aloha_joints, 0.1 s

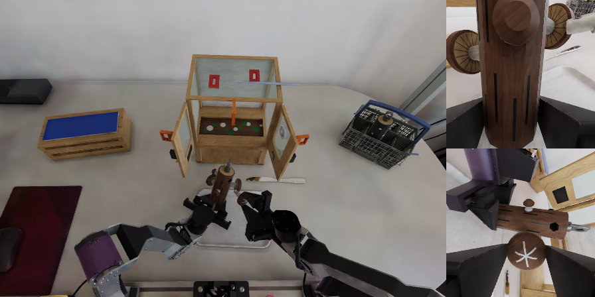R joints 45 69 14 33 6 -67, 253 -75 138, 73 56 -38, 49 -5 87, 46. L joints -52 109 29 47 -18 -13, 289 8 45, 75 -43 -50, -50 -87 0, 51. Camera 5 1 848, 52 -1 -85, -1 -100 1
[-0.910, 1.909, 0.502, 0.822, -0.320, -0.231, 0.59, 0.793, 1.204, 0.238, 0.583, 0.104, -1.164, 0.53]

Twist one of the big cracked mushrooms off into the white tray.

[-0.915, 1.910, 0.500, 0.822, -0.317, -0.228, 0.12, 0.673, 1.208, 0.280, 0.410, -0.051, -1.235, 0.49]
